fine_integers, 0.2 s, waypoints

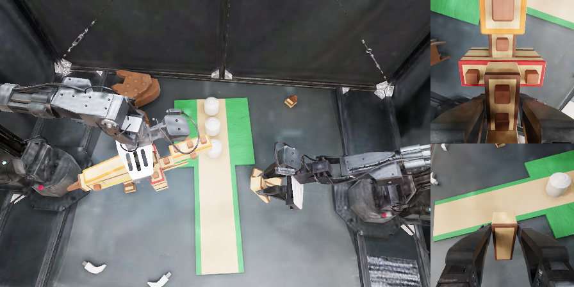R -14 -127 133, -3 81 -58, 99 -6 -14, 31. L -25 163 249, 0 2 -100, -91 -41 -1, 31. Camera -260 -17 867, 44 2 -90, 8 -100 1
-1370,-12682,13291,-17293,-15164,-7455,3101,-2515,16326,24912,-26198,16991,174,3072

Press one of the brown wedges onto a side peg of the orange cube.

-1758,-11895,15564,-15536,-14285,-8770,0,-3430,13724,25502,-24561,19501,-65,0
